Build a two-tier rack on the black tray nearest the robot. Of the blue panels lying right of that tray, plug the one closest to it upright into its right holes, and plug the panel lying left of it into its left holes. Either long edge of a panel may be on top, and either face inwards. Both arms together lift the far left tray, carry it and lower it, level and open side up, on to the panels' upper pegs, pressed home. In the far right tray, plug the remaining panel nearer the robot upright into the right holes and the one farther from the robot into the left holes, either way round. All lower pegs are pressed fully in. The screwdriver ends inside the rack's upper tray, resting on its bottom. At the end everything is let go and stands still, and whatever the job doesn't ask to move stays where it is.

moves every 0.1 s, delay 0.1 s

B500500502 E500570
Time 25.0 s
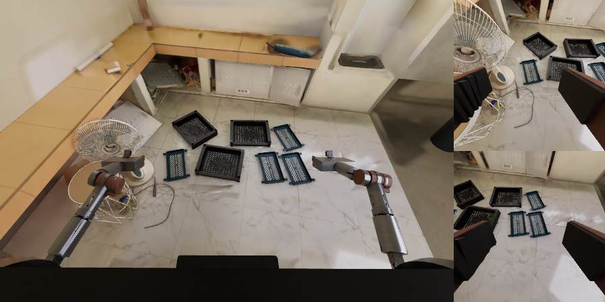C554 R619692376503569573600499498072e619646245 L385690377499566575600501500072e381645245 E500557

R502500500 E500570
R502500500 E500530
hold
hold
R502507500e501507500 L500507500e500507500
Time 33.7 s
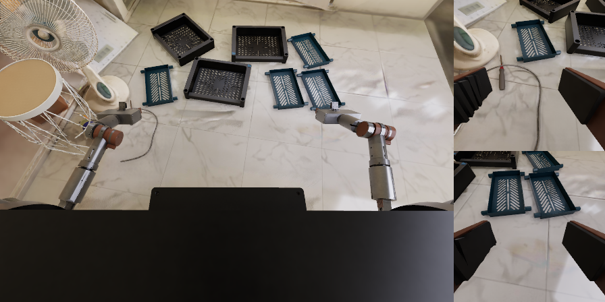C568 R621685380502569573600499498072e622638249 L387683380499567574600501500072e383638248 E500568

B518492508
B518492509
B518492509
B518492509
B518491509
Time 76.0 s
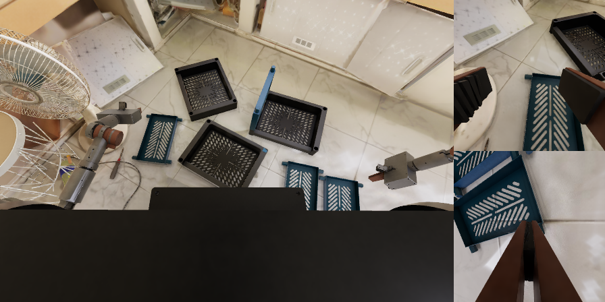C568 R666703300465593491549527583000e678609234 L387684381499567575600501500072e383639249 E500568

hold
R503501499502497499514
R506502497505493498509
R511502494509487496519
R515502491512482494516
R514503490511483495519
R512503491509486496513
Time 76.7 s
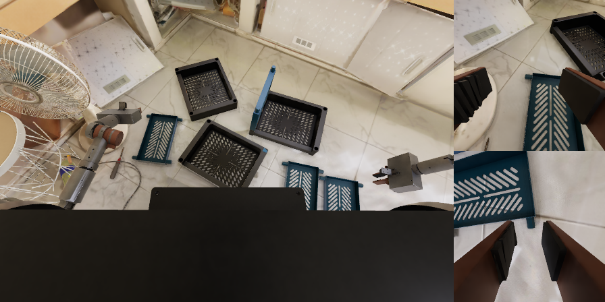C568 R672704298473596500528508596036e679606228 L387684381499567575600501500072e383639249 E500568

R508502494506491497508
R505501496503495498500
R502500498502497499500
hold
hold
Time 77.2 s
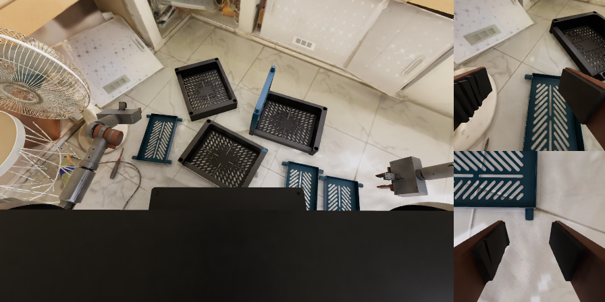C568 R675704296476597504519500598043e679606223 L387684381499567575600501500072e383639249 E500568

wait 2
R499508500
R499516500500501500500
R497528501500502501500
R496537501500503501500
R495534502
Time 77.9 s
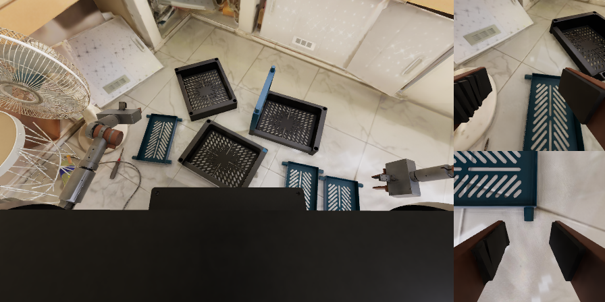C568 R674714297476597505521500598043e676609225 L387684381499567575600501500072e383639249 E500568

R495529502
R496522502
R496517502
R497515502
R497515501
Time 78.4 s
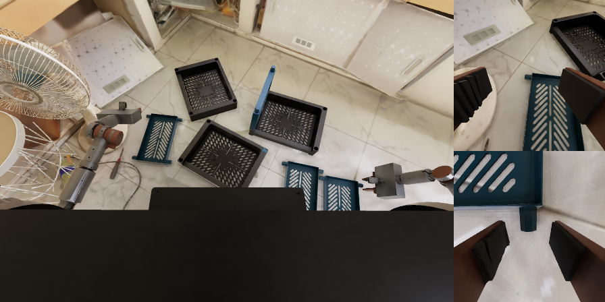C568 R673726297476597505522500598043e670616229 L387684381499567575600501500072e383639249 E500568

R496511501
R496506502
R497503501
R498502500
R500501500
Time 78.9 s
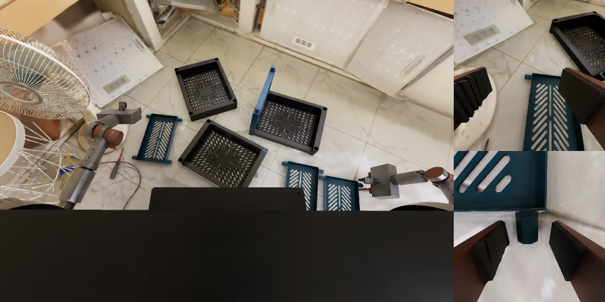C568 R671729298476597506522500598043e668618231 L387684381499567575600501500072e383639249 E500568

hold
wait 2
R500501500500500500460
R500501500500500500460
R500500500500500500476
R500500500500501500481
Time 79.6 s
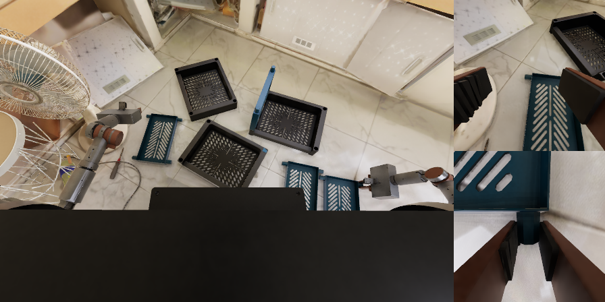C568 R671729298476597506521500598020e668618231 L387684381499567575600501500072e383639249 E500568

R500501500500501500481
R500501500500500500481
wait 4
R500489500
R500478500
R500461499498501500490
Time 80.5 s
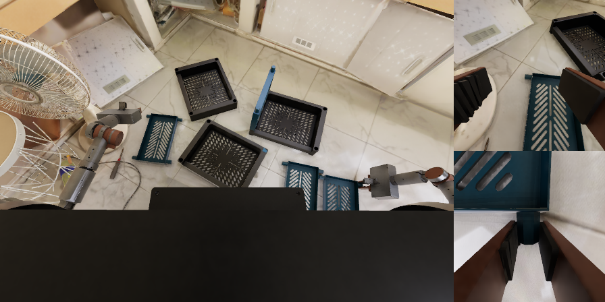C568 R670725297475597506522500598020e670616230 L387684381499567575600501500072e383639249 E500568

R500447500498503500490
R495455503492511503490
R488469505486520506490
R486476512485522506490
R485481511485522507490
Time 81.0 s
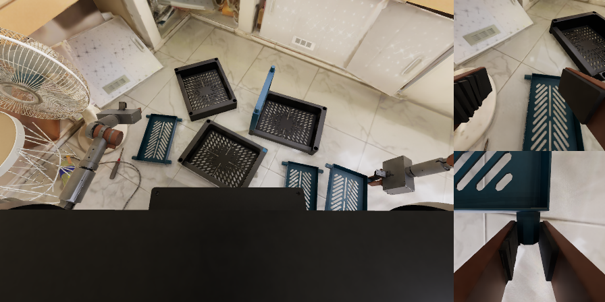C568 R666705299468595495546520587020e677610231 L387684381499567575600501500072e383639249 E500568

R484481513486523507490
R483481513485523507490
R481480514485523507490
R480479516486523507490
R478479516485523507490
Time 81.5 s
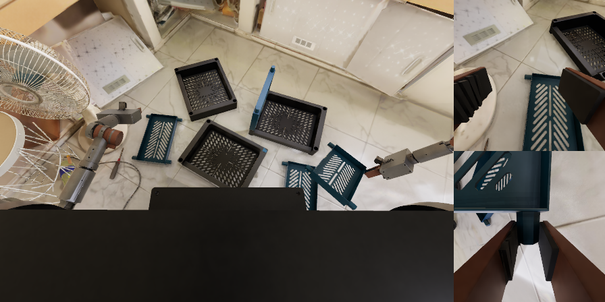C568 R657694305452586486572548549020e676613242 L387684381499567575600501500072e383639249 E500568

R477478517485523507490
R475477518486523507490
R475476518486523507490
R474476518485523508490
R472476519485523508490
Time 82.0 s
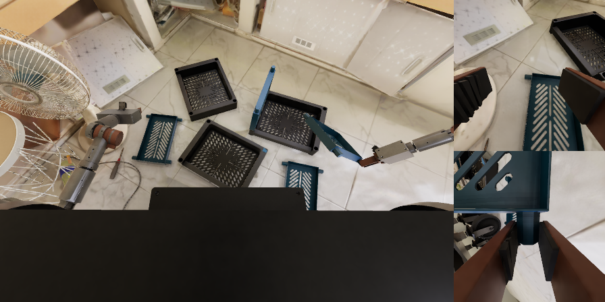C568 R644682313435575486576566497020e672617249 L387684381499567575600501500072e383639249 E500568

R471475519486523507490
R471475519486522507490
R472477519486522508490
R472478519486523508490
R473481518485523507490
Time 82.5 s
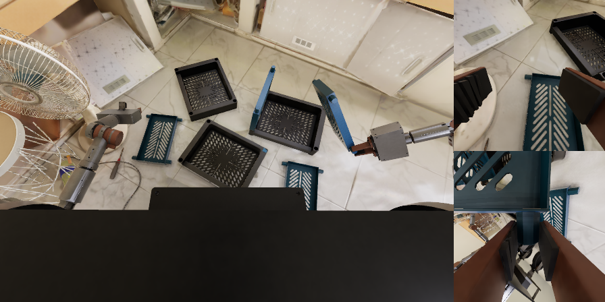C568 R629669323422563498554566447020e664623250 L387684381499567575600501500072e383639249 E500568

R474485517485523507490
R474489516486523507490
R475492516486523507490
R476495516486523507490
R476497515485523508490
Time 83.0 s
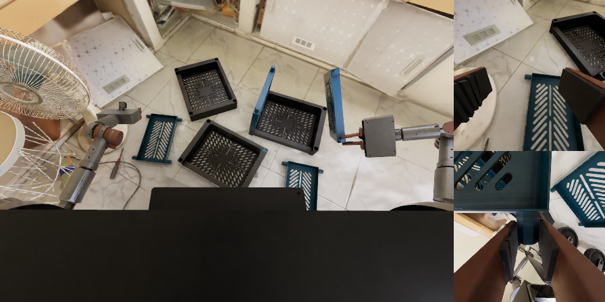C568 R616664332418555517515549414020e651631247 L387684381499567575600501500072e383639249 E500568

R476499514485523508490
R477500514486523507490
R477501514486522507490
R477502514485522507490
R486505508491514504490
